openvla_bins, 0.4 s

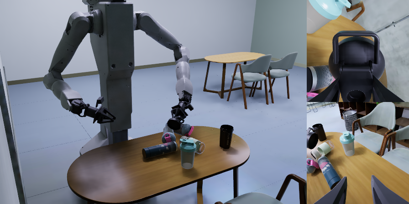R -224 94 1563, 95 31 -5, -18 42 -89, 32. L 142 116 1811, -37 62 -69, -63 -71 -30, 42. Base. Head 0 64. Camera 932, 0 -94 -34

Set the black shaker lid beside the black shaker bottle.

116 124 125 112 139 134 96 158 135 149 151 138 97 0 128 128 128 128 128
